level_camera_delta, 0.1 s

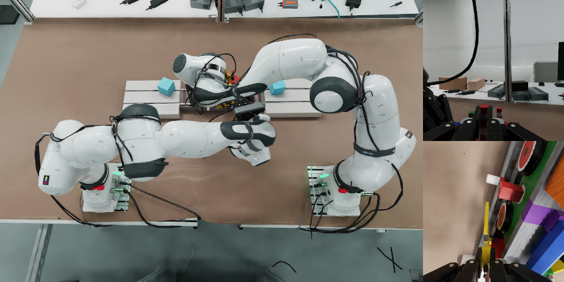R 39 1008 605, 47 87 14, -26 -1 96, 12. L 89 942 609, -26 -2 97, 96 4 26, 11. Camera 1157, -2 93 36, 100 2 0

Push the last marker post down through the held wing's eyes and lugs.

R500500500500500500488 L498515500499498497489
